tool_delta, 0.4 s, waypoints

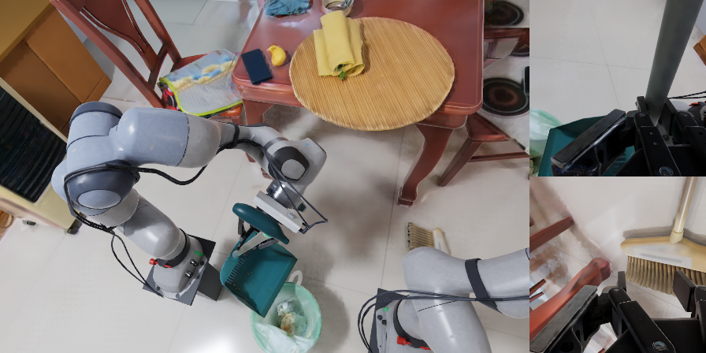R 644 1273 276, -18 70 69, -34 61 -71, 50. L -188 867 275, -64 46 -61, -77 -41 50, 19. Camera 1498, -13 86 50, 99 15 0

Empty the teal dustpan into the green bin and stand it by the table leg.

R500500500500500500499 L501501500501499500481
